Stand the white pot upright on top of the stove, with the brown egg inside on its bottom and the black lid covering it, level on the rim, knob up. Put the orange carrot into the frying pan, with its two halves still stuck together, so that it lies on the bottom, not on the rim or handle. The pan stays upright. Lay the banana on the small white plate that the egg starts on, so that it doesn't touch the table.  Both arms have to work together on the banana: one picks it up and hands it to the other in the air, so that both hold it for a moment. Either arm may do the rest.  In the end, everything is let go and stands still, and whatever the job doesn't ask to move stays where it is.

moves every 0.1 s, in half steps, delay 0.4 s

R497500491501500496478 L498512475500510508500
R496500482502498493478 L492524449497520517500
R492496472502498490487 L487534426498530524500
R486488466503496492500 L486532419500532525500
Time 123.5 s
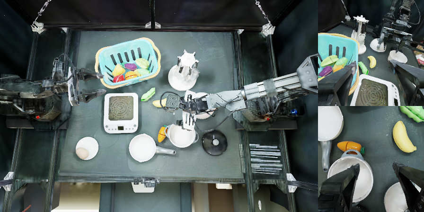C577 R518705287452588496512510599061 L451673311597515519523469408060

R488488467503498492500 L484530421502534525500
R491490467504496490500 L484524421502534525500
R491490467503498492500 L483522422504534527500
R493490467503498492500 L481522423505534528500
R495490466502498493500 L479522426507532530500
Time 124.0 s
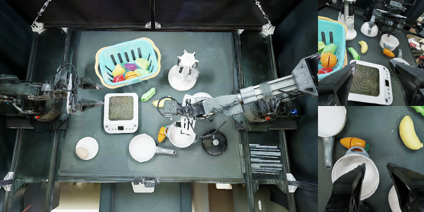C577 R519706283458591497511509599039 L449680301596528505514470406060

R495488466502498493500 L479524429508532531500
R498490466502498493500 L477522433514532531500
R499490467503498494500 L477524436514532531500
R502490467503498494500 L476522437514532531500
R503488466501498496500 L477522442515530533500
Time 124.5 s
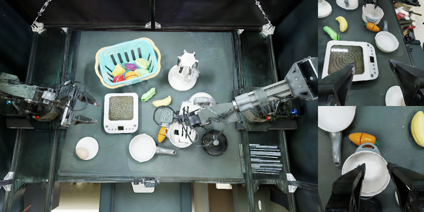C577 R519706275466594498510506599039 L443689283583552482496473404060

R502490467501498496500 L477520442516530531500
R503490469501498496500 L475520443518530530500
R506492469501500496500 L475520446518528530500
R505490468 L475518446519528529500
R509492469500500497500 L474518450521528530500
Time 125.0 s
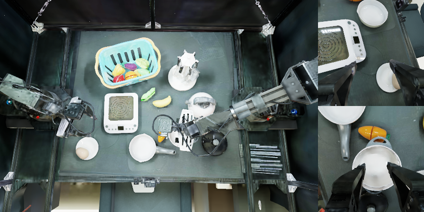C577 R521706268472596499508503600039 L437697271561574472481479404060

R509492469 L473520449522526529500
R510494470501498499500 L474520453524526527500
R510496470 L474518453525526526500
R505494479 L485508467515518516500
R503494483500500500500 L488506470513514513500
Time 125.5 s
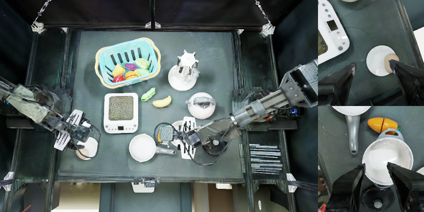C577 R524706262477597500508502600039 L430703261533591475465487407060

R504496487 L489508474515514513500
R504498485 L486508471515516513500
R502496487 L492502477510512507500
R500500492 L496500482508508506500
R499502496 L496502484507506507500
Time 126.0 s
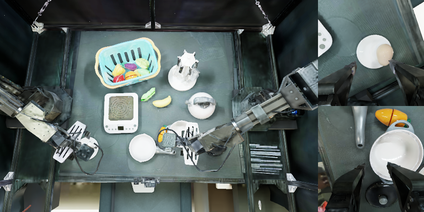C577 R527707257479598500507501600039 L424709254513598486454494412060

R499504496 L497504483508506506500
R501504496 L496504484508506506500
R504506496 L496502482507508504500
R503508497 L496502484507506507500
R503504500 L497498486504506504500
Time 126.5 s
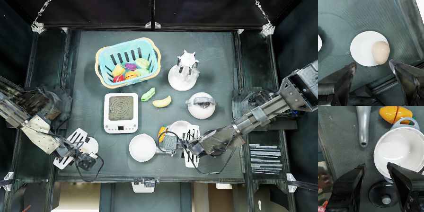C577 R527708255478598500508502600039 L422712251503600495448498415060

L499494490
L502492490
L504490490
L504490490
L503492492
